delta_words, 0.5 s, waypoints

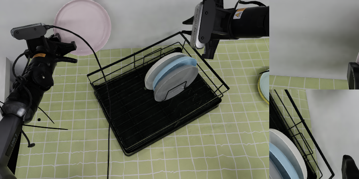R 134 387 354, -56 64 53, 9 -58 81, 16. L -240 487 404, -6 39 92, 99 -12 11, 4. Camera 732, 0 91 42, 100 0 0

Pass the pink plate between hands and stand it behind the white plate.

R left 7 up 34 away 11 tipnear 4 cw 4 tipleft 7 close 1 L right 149 up 28 near 13 tipaway 18 cw 12 tipleft 6 close 4
